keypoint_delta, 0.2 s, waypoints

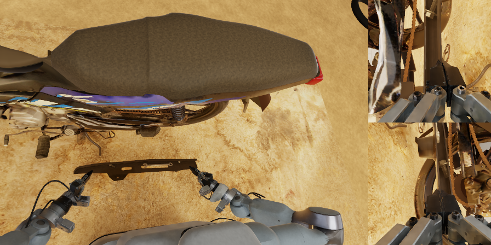R 420 1094 208, -71 31 63, -4 -91 41, 1. L -40 1095 161, 50 34 80, 4 91 -41, 2. Camera 1407, 31 88 36, 94 -33 0

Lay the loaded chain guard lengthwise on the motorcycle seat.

R519452512505492508505500503 L517450529504491500504499496
